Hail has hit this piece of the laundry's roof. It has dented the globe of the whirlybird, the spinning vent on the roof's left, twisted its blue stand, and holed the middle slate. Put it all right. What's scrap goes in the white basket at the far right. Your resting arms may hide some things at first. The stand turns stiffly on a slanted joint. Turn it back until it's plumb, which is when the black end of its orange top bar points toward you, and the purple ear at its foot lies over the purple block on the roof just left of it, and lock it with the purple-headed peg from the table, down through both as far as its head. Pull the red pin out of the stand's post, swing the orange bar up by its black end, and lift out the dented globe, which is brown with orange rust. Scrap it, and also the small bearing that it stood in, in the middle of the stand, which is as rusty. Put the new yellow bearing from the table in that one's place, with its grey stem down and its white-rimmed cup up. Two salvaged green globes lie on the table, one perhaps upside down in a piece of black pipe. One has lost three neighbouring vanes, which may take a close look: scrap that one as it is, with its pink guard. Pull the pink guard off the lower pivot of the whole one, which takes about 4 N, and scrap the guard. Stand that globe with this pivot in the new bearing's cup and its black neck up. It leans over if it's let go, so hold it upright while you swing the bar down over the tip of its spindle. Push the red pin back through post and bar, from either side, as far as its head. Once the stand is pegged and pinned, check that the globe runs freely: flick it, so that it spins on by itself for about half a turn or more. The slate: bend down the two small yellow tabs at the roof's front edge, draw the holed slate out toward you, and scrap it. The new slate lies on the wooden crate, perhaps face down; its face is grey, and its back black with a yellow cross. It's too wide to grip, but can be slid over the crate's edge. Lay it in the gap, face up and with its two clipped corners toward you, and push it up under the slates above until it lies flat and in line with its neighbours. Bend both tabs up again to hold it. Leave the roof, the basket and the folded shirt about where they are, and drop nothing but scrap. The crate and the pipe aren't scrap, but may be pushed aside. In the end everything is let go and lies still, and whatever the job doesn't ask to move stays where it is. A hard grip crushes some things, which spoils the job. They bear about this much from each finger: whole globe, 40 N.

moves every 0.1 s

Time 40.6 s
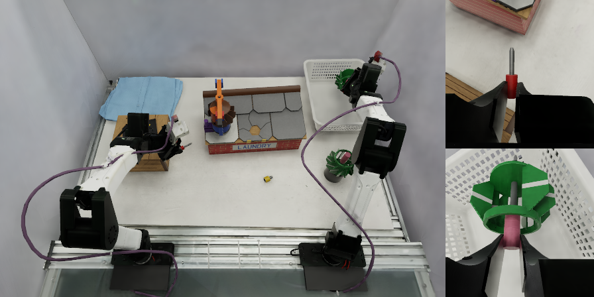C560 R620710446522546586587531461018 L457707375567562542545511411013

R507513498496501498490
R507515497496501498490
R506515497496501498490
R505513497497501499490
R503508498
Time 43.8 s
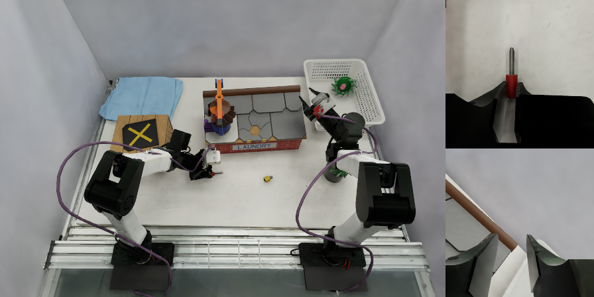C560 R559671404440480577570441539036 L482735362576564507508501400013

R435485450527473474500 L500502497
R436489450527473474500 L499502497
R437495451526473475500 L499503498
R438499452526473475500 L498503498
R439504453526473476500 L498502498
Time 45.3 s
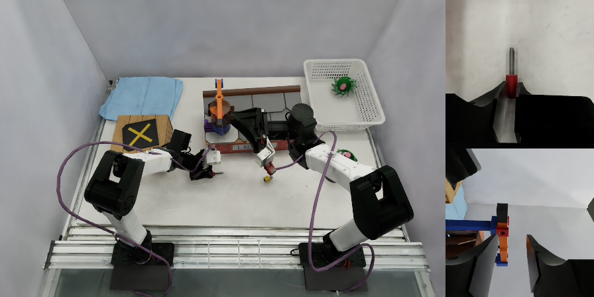C560 R500662370400498499502400494036 L483735362576564507508501400013

R496514499493498496500 L499502498
R496513499493498497500 L499502498
R496512498493498497500 L499502499
R496511498494498497500 L499502499
R496510498495498498500
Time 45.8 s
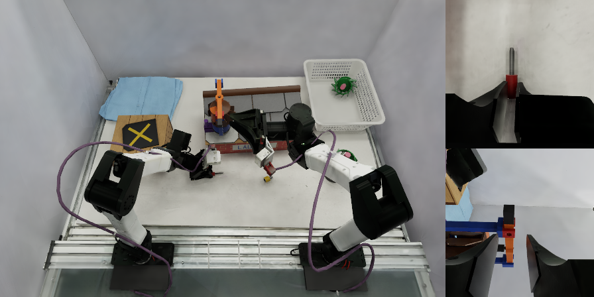C560 R499664370400500499500400498036 L483735362576564507508501400013

R498506499497498498500
R499503499
hold
hold
hold
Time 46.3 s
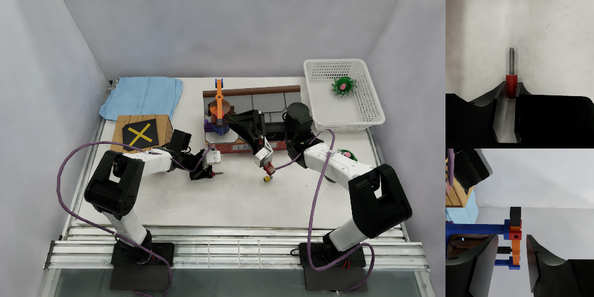C560 R499666370400501497498400501036 L483735362576564507508501400013

hold
hold
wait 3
R491498501500503501500 L499500499
R481497503500504501500 L500499500
R476497502500504501500 L500499500500500500521
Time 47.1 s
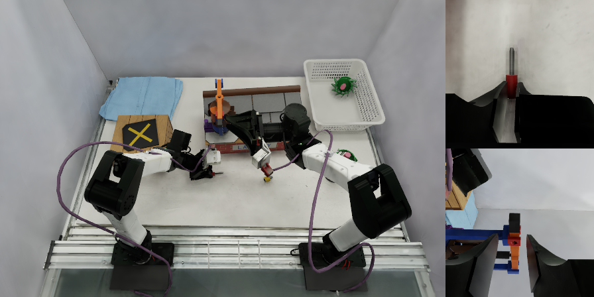C560 R495665368400501496499400500036 L483735362576564506508500400014

R477497504500504501500 L500499500500500500521
R483500506499504501500 L490492498499500500519
R487501506499504501500 L480484499500499501500
R492500505499503501500 L472475504498495502500
R496499505499503501500 L466467509496490504500
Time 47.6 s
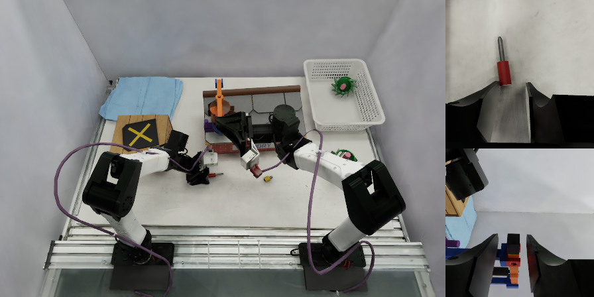C560 R489665368400501497499400500036 L478735358574567502509492401033

R498498505499503501500 L462452528495480506536
R499498505499503501500 L461437546496473507536
R499498504 L459426561498465508525
R499499504 L455424563498461508500
R499499503499502501471 L451431556497459509500
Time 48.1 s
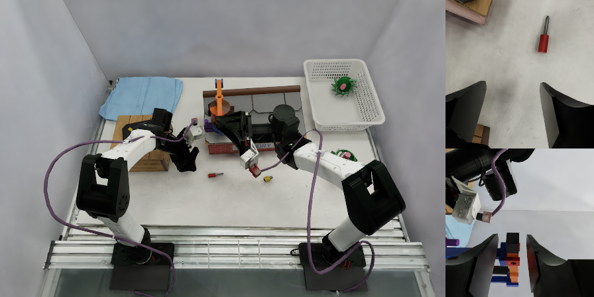C560 R489665369400501499499400501031 L464720372562577515543482411069

R499498502500501501471 L449437552496458509500
R499499502500501501481 L446445550496457509500
R499501501500500500494 L444454550495456508500
R500500501500500500494 L440462549496456508500
R500500501500500500494 L438466549497455509500
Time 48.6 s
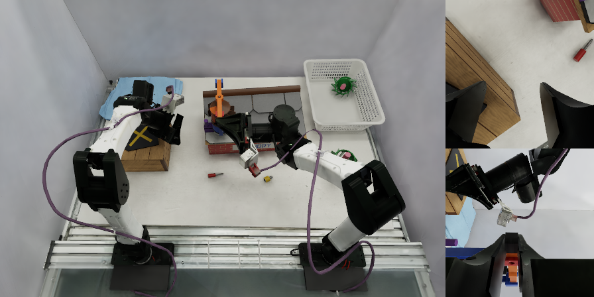C560 R489665369400501499499400501014 L446706388540587530582482445069

R500495502491500499490 L436468550499455509500
R500491502483500498490 L434470550501455510500
R500481504475500497490 L431475551504455510500
R501475506470501496490 L428479551505455511500
R501472508468502496490 L431485549507459511500
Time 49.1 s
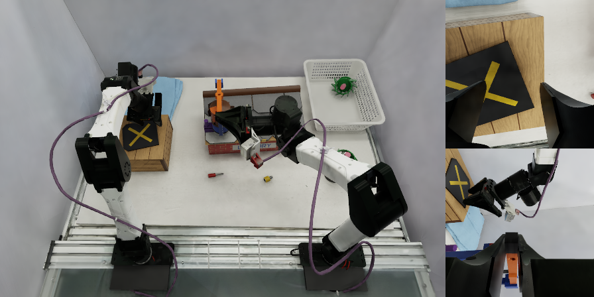C560 R489657370400500497499402519014 L425705404510593535599492493069

R501473510469502496490 L435488547509463510500
R501475512470502496490 L449492537509473508500
R501477513470502496490 L462493530510481506500
R501478514471501496490 L474486524511488505500
R501479515471500496490 L481478522513493504500
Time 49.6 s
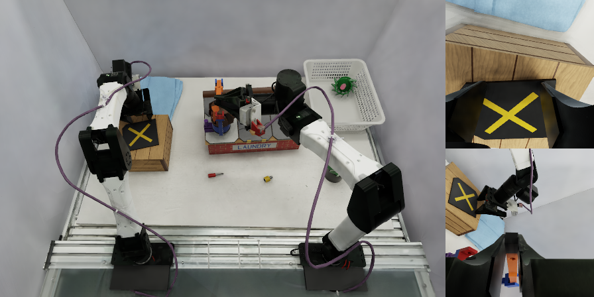C560 R489644375400501498498414551014 L414711410496595532598498518069

R500481517471500496490 L483478521513495504500
R501482518472500496490 L484478521513496504500
R500483519473499497490 L484478521513496503500
R500483520475499497490 L484478521513496503500
R500486517481499498490 L486478520512497503500
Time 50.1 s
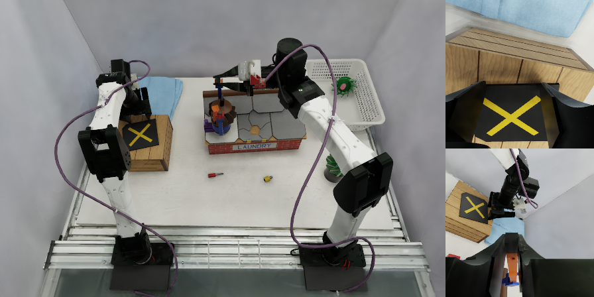C560 R489633384400502499498435576014 L412710412494594535598499520069

R500489515487500498490 L489479517511498503500
R501495507494500499490 L495481514509499502500
R501498503 L499486508506500501500
L501489503503500500500
L502491501
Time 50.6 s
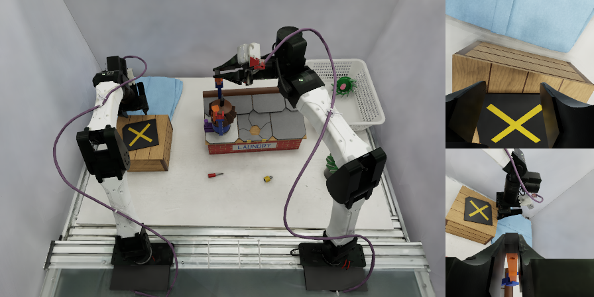C560 R489631387400502499498442582014 L409707416491591541598500522069

L502492499
L502496497
L502498496
L502498496
L502498496
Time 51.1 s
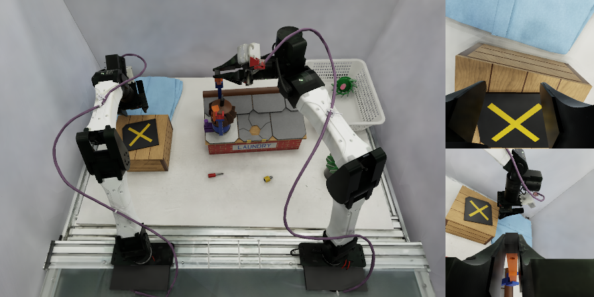C560 R489631387400502499498442582014 L409705417491590543598499522069

L502500496
L502502497
L502503498
L502504498
L501503499
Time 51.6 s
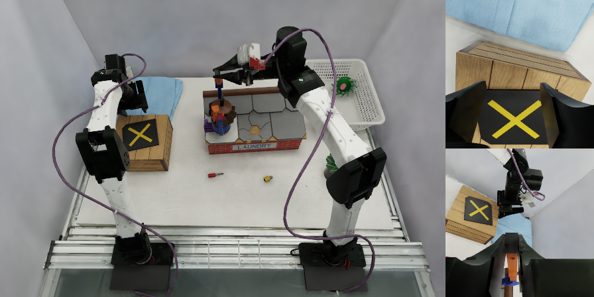C560 R489631387400502499498442581014 L410705416491590542597499522069

L501503500
L501503500
L501503500
L501503500
L501503500
L501502500
L501503500
L501503500
L500502500
L500502500
L500502500
R500500500500500500523 L501510501
R500500500500500500523 L502517502501500500500
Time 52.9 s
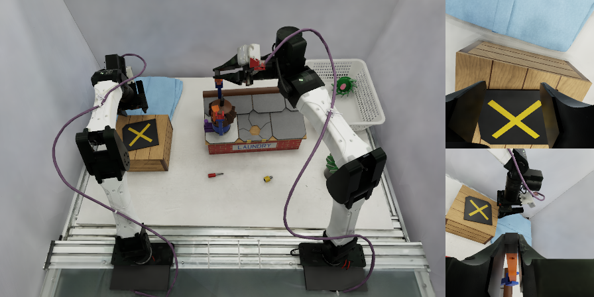C560 R489631387400503498497441581025 L410706415491590542597499522069

R500500500500500500520 L502520501
L502515502
R514502500495500501500 L501503506505500501500
R500500500500500500500 L500500500500500500500
R500500500
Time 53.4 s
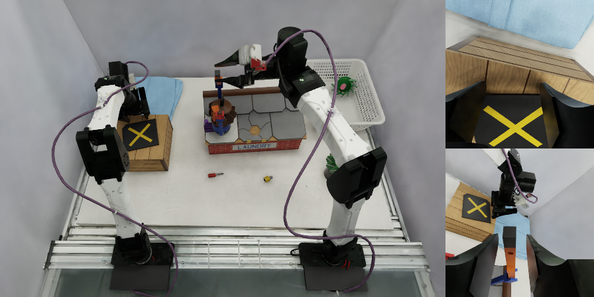C560 R490632388400503500498441580036 L410712413491592539597500522069

R497496497
R498497496
R497498496
R497499496
R498499496 L499500503
